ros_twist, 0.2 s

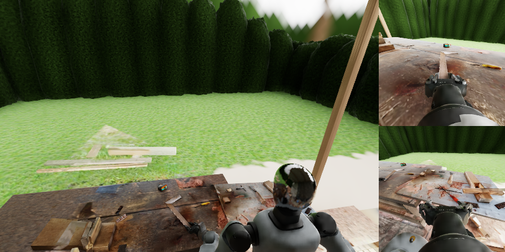R 295 -331 127, 77 24 -59, 28 -96 -3, 102. L 463 398 17, 79 44 -42, 49 -87 0, 37. Camera -537 530 1299, 91 -14 -39, -15 -99 0

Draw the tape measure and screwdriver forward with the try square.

right_twist: {linear: {x: 0.000, y: 0.000, z: 0.000}, angular: {x: 0.00, y: 0.00, z: 0.00}}
right_gripper: {position: 0.102}
left_twist: {linear: {x: 0.069, y: 0.079, z: 0.005}, angular: {x: -0.01, y: 0.01, z: 0.44}}
left_gripper: {position: 0.000}
